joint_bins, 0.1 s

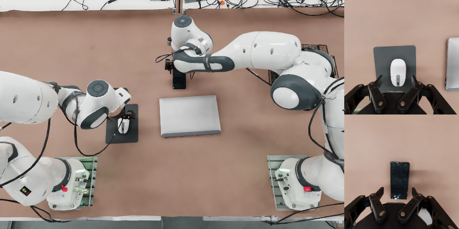R joints 35 53 14 -74 -11 124 49, 521 4 56, -4 2 -100, 1 -100 -2, 88. L joints -40 0 -2 -165 -1 164 -43, 259 293 51, 0 0 -100, -1 -100 0, 88. Camera -48 35 1022, 32 1 -95, -1 -100 -1

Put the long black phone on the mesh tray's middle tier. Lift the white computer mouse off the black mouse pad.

128 128 128 128 128 128 128 255 128 128 128 128 128 128 128 255
